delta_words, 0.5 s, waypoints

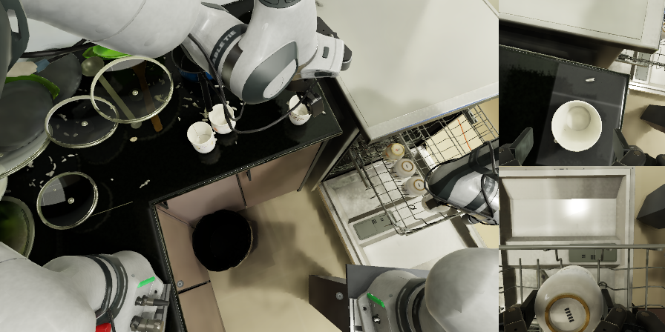R 597 952 192, 4 100 -7, -94 1 -34, 72. L 105 614 388, 22 97 13, 52 0 -85, 89. Camera 718, -4 94 33, 100 4 0

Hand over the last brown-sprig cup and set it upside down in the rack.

R right 2 down 9 near 5 tipnear 1 ccw 1 close 41 L right 1 up 1 away 2 tipaway 0 close 1
